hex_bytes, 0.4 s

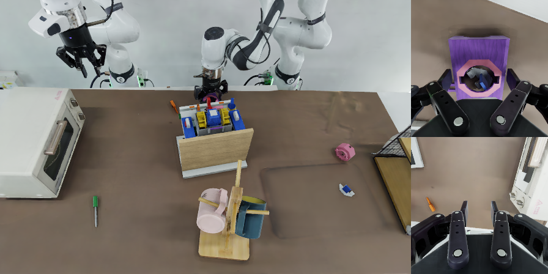R -341 539 625, 0 100 0, -99 0 -14, 36. L 42 857 810, 1 100 0, 95 -1 30, 86. Camera 884, 2 81 58, 100 -2 0

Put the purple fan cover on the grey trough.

80080080080080080095A7FD7FA7FF800800800081
